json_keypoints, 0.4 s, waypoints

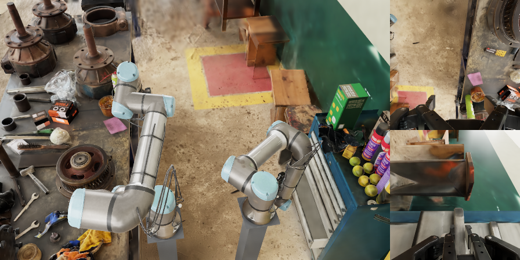R 441 -586 280, 55 -83 0, 0 0 100, 21. L 377 282 1094, 47 0 -88, -2 100 -1, 88. Camera -790 202 2138, 67 -10 -73, -15 -99 0
{"right": {"points": [374.9, -486.4, 280.1, 441.3, -586.4, 259.4, 441.3, -586.4, 300.9]}, "left": {"points": [319.9, 281.8, 1199.4, 375.3, 335.5, 1092.9, 377.7, 228.0, 1094.2]}}

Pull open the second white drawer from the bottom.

{"right": {"points": [376.3, -451.4, 279.6, 442.9, -551.2, 269.1, 442.9, -551.2, 289.3]}}
